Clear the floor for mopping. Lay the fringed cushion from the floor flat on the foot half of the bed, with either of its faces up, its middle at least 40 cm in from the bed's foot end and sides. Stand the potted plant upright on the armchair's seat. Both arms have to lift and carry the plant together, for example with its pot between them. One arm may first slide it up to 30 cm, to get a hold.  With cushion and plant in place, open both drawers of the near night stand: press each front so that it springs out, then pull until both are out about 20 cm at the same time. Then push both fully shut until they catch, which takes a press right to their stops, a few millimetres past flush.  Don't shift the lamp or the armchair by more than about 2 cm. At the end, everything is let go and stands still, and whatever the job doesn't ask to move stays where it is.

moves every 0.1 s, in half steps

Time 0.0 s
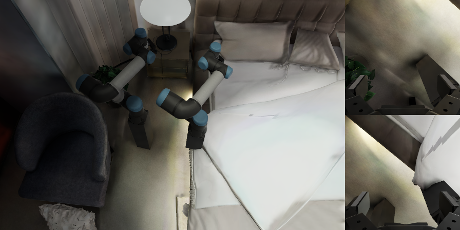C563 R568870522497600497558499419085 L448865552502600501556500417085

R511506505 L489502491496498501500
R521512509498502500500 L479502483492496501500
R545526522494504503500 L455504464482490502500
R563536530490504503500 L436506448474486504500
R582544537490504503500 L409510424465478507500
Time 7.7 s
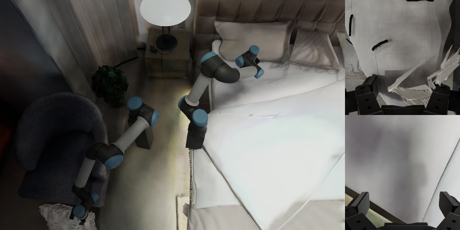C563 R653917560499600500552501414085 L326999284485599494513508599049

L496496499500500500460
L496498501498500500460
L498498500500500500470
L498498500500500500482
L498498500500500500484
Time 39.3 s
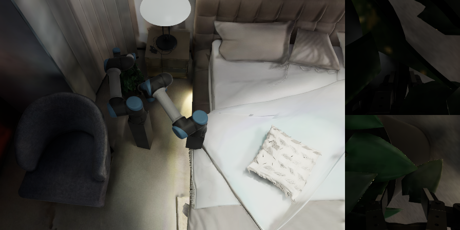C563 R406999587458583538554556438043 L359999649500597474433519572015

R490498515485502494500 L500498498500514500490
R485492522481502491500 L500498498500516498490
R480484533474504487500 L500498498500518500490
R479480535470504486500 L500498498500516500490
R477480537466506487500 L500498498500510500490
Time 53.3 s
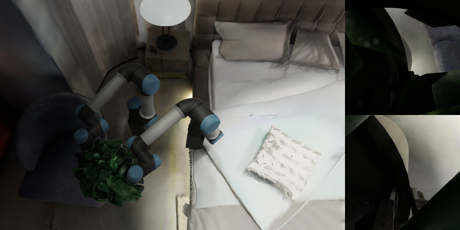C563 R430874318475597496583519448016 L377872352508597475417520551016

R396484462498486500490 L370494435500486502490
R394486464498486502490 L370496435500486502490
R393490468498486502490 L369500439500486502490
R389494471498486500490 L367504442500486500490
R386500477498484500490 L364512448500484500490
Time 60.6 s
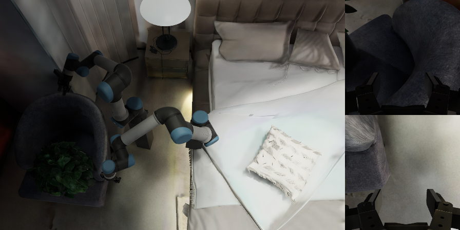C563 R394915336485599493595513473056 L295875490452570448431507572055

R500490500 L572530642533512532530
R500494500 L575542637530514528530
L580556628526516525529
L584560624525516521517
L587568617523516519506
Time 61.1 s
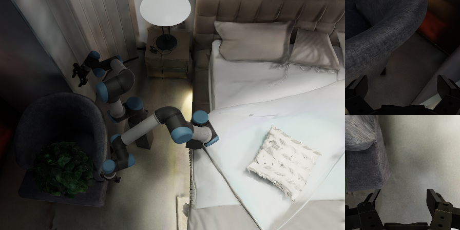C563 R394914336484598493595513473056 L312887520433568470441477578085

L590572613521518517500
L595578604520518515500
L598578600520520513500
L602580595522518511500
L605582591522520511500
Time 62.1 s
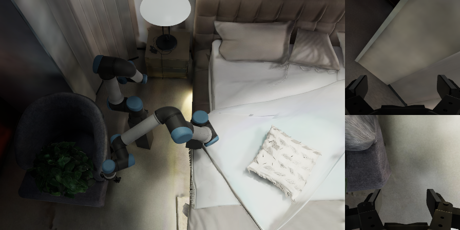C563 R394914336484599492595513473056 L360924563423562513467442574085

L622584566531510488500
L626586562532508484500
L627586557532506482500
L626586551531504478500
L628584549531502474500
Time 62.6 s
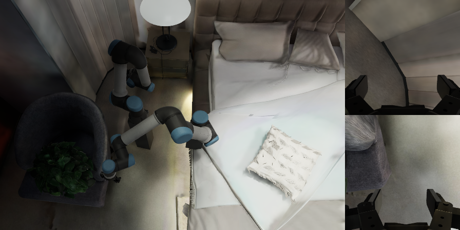C563 R394914336484599492595513473056 L389943576433566533460430560085

L631586545532502471500
L633586544532500469500
L635586540534498465500
L636584538533496463500
L638582532535496459500
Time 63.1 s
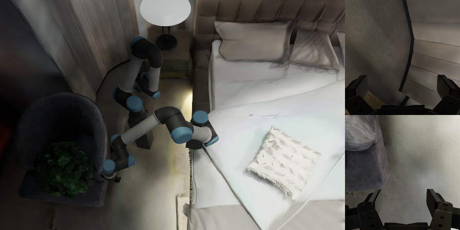C563 R394914336484599492595513473056 L419963586451571551441430540085

L639582529534496457500
L641582525536496451500
L640582521535494449500
L641580515534492441500
L643580513534492437500
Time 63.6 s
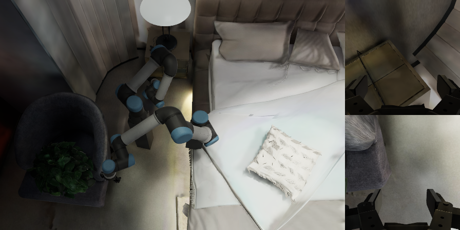C563 R394914336484599492595513473056 L451982591477569569414452519085

L638574505529494433500
L629570500527494434500
L604554496520496441500
L586544494517496449500
L556526494512500466500
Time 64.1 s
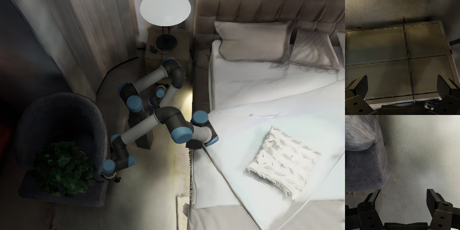C563 R394914336484598492595513473056 L476996591504560580401493510085

L540518495507500477500
L518506498503500490500
L510500499
hold
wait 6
L501508508
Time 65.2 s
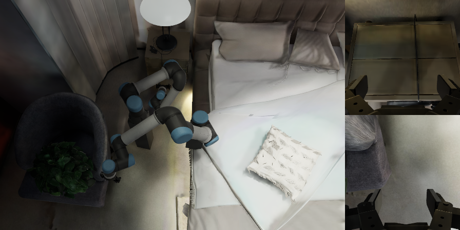C563 R394914336484598492595513473056 L479998591508557581400500510085

L502518516
L503542536
L501558552
L502580576
L502590589502500502500
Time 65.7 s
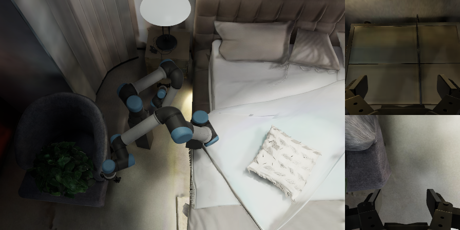C563 R394914336484598492595513473056 L481999602509557582401501510085

L503598598508500501500
L502596601512500500500
L502592607514500500500
L501586609516500500500
L501578609518500500500
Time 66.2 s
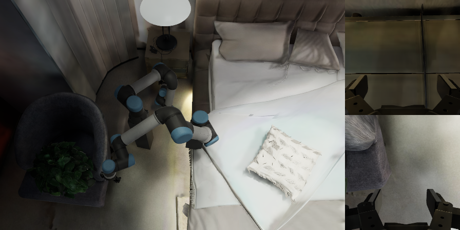C563 R394914336484598492595513473056 L483999627509547588401501510085

L501572607518500500500
L500562605518500500500
L500554603516500500500
L500544603512498500500
L500540605508498499500
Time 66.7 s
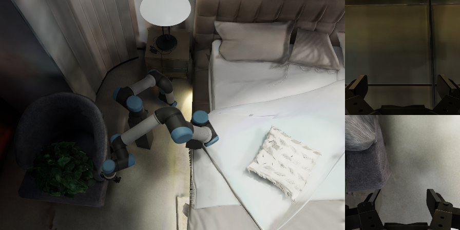C563 R394914336484598492595513473056 L485999652510535593401501510085

L500532601
L499526595
L498516571
L497510551
L496508527
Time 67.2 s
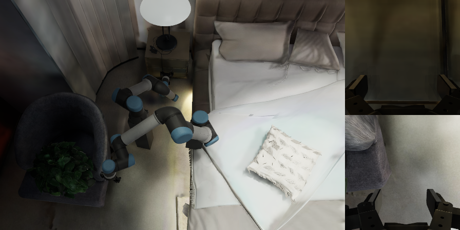C563 R394914336484598492595513473056 L486999669510534594400501510085

L494506517
L493508507
L493506507
L493508507
L493506507
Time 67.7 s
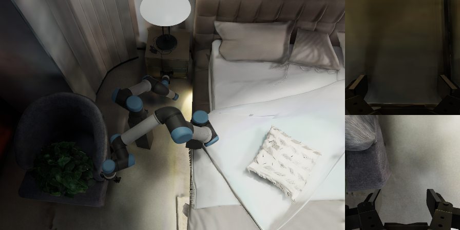C563 R394914336484598492595513473056 L486999672509534594400501510085

L495506507
L495506507
L497504506
L497504505
L497504505
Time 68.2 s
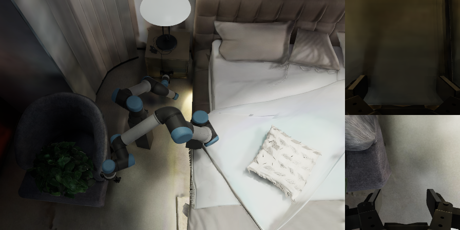C563 R394914336484598492595513473056 L486999673509534594400501510085

L495504505
L495504505
L494502503
L493502495
L492502487
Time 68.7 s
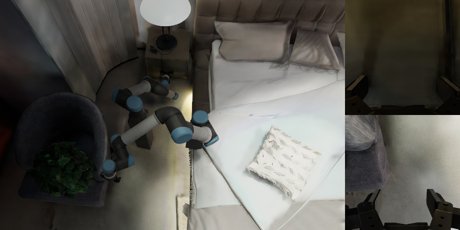C563 R394914336484598492595513473056 L486999673510534594400501510085

L492496471
L494490456
L495478446498500500500
L496470444494500501500
L498464454484500502500
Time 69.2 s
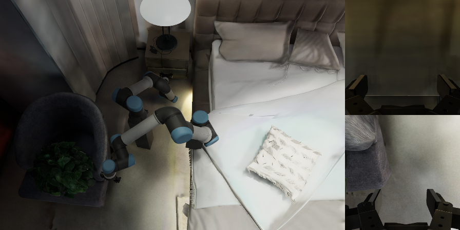C563 R394914336484598492595513473056 L484999662509537592400500510085

L501462464474500502500
L500460474462498503500
L501456476452498505500
L500456486446498505500
L499458492446498503500
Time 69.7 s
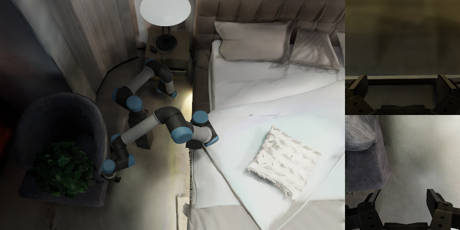C563 R394914336484598492595513473056 L484999655506566575400500509085

L498464502450498503500
L499468508454496502500
L498474516462498503500
L497478521468498502500
L497486525480500501500
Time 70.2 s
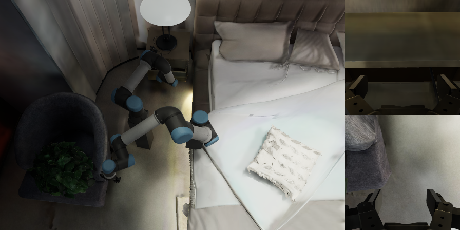C563 R394914336484598492595513473056 L485999657504587550400500507085

L498490529488498500500
L499496520
L497496510
L498498502
L498498502
L496498503
L496498503
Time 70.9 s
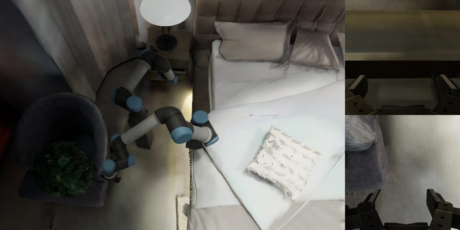C563 R394914336484598492595513473056 L484999660503588547400500507085

hold
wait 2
L501506504
L501512508
L500526514
L498536516
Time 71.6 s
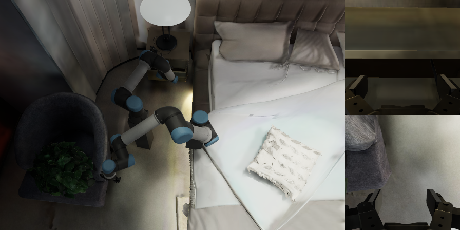C563 R394914336484598492595513473056 L485999662504588547400501506085

L498546518
L498548516
L498546514
L497540510
L497536505
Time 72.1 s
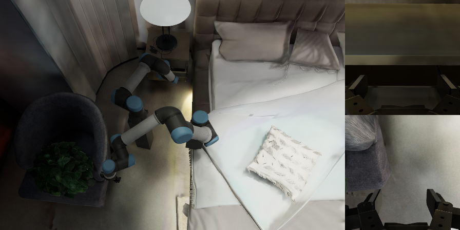C563 R394914336484598492595513473056 L485999667504588547400501506085

L496534503
L495530491
L496526482
L496518468
L497514462
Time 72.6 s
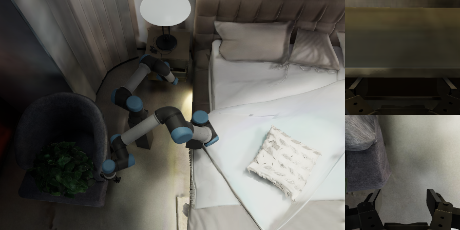C563 R394914336484598492595513473056 L485999665504588547400501506085

L495510446
L496508440
L496504428
L495504422
L497502416
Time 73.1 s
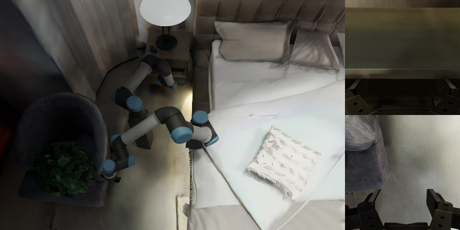C563 R394914336484598492595513473056 L483999650504588547400501506085

L497502418
L497502422
L496502426
L498502438
L499502448
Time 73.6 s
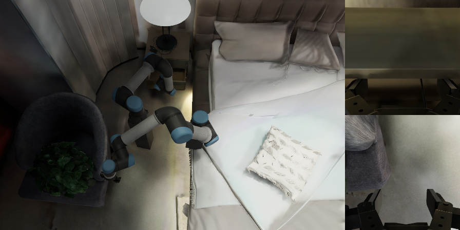C563 R394914336484598492595513473056 L482999635504588547400501506085

L499502464
L500500472
L502500484
L503500492
hold
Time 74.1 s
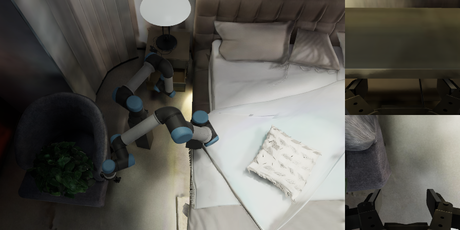C563 R394914336484598492595513473056 L482999630503588547400501506085

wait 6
L499490494
L498480488
L500450482504500499500
L499430480508500499500
L501416492526502498500
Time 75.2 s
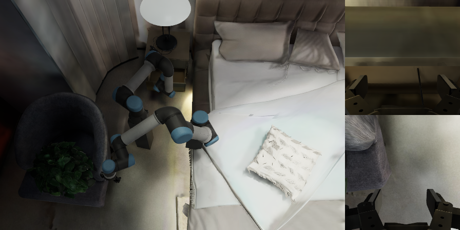C563 R394914336484598492595513473056 L482999627504586550400501507085

L501420508542502496500
L502430528556502496500
L501444538560502496500
L502454560564502495500
L503458578564504495500
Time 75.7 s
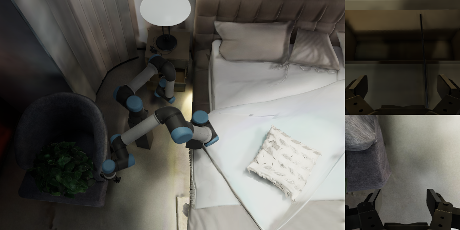C563 R394914336484598492595513473056 L483999636508555583400501509085

L504466604554502497500
L502474621542502498500
L503486625522500499500
L500494617508500501500
L500500591
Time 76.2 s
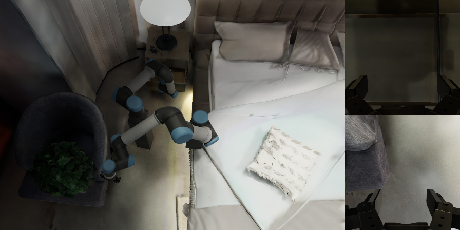C563 R394914336484598492595513473056 L485999662510534594401501510085

L498502571
L496506543
L494508529
L494508515
L494508513
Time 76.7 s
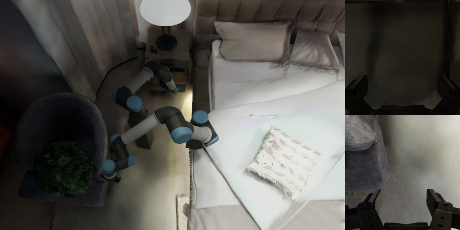C563 R394914336484598492595513473056 L486999671510534594401501510085

L493506511
L493508511
L495506509
L495506511
L495504507
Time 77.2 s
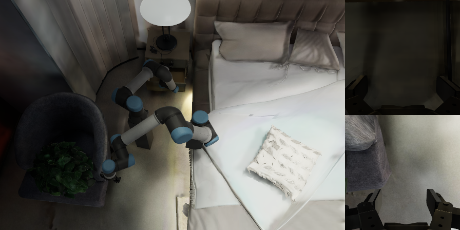C563 R394914336484598492595513473056 L486999673510534593401501510085

L495504505
L492502487
L493502475
L491486447
L492472430498500500500
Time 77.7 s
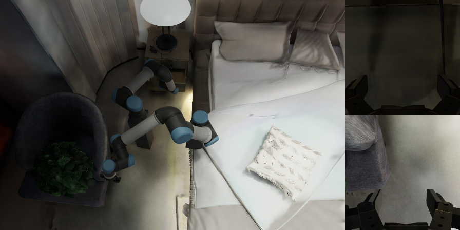C563 R394914336484598492595513473056 L485999667510535593401500510085

L494452428480498501500
L496446442462498503500
L497442462450498505500
L499450476448498505500
L499456490450498503500
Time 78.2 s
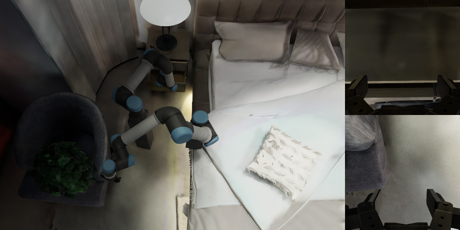C563 R394914336484598492595513473056 L484998656507563578400500509085

L497462494452498503500
L496466503458498502500
L497470508460498503500
L496474517466498503500
L497476523470498502500
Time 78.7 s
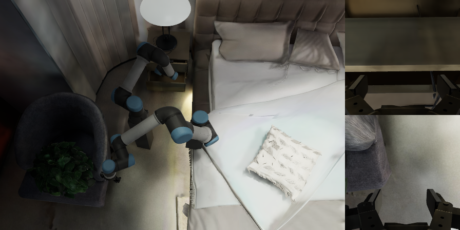C563 R394914336484598492595513473056 L485991656504584553400500508085

L498482527480498501500
L498488529488498502500
L498494518
L497496510
L496498503
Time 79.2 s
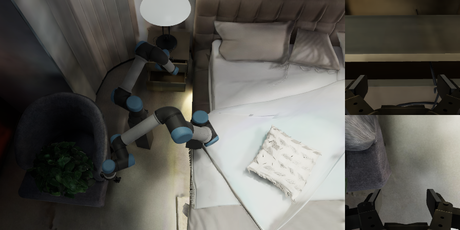C563 R394914336484598492595513473056 L485989660503588547400500507085

L497498505
L496498503
L496500503
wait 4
L501506504
L501512506
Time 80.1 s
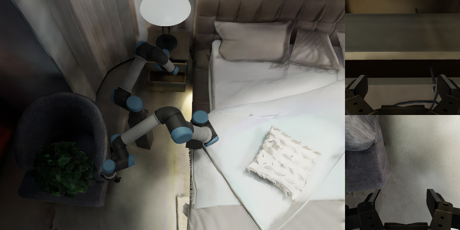C563 R394914336484598492595513473056 L485989661503588547400500507085

L500526512
L500536516
L501544520
L501546522
L498542518
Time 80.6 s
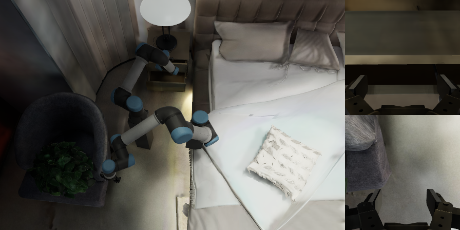C563 R394914336484598492595513473056 L485997665503588547400500507085

L498536514
L499532506
L499532504
L499528494
L498522486
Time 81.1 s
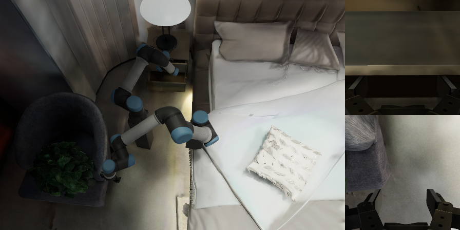C563 R394914336484598492595513473056 L485999667503588547400500507085

L498514472
L497508464
L497506450
L498502442
L498502430
